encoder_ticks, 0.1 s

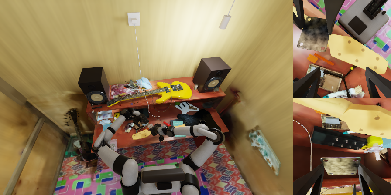R joints 39 150 71 -144 -37 -4 -28, 409 -5 224, 55 38 -74, -55 84 2, 50. L joints -53 44 -46 -98 2 -9 -94, 431 83 257, -31 -31 -90, -70 71 0, 65. Camera -57 76 1228, 64 -4 -77, -6 -100 0
2492,3750,2859,405,1626,2003,1731,50,1450,2554,1524,933,2073,1949,981,65

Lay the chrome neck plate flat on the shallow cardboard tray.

2498,3766,2873,419,1626,1987,1746,7,1419,2537,1497,962,2087,1938,985,66
